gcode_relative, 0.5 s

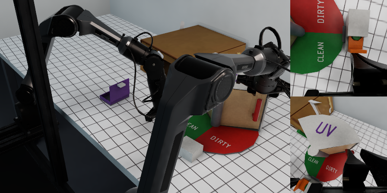R 513 -187 169, 56 33 -76, 51 -86 0, 29. L 295 -34 42, 6 -30 -95, -98 -19 -1, 0. Camera -207 -587 626, 51 68 -53, 80 -60 0

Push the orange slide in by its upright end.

T1 G91 G1 X0.0 Y0.0 Z0.0 A0.0 B0.0 C0.0 S30.1
T2 G91 G1 X1.6 Y-12.0 Z-0.2
